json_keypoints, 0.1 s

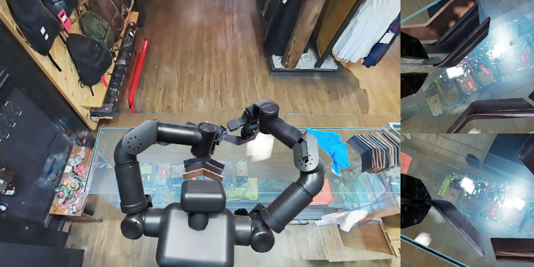R 500 -212 98, 0 0 -100, 89 46 0, 5. L 364 -29 123, -2 -4 -100, 92 -38 0, 21. Camera -107 -5 1174, 49 3 -87, 9 -100 2
{"right": {"points": [499.6, -212.1, 217.9, 488.9, -217.3, 97.9, 511.0, -205.7, 98.0]}, "left": {"points": [366.3, -24.2, 242.4, 382.9, -36.9, 122.5, 345.2, -21.3, 122.6]}}

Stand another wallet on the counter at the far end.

{"right": {"points": [498.4, -205.4, 211.9, 489.8, -209.4, 91.9, 507.6, -200.1, 92.0]}, "left": {"points": [366.3, -23.3, 230.9, 382.2, -35.8, 111.0, 345.3, -20.5, 111.1]}}
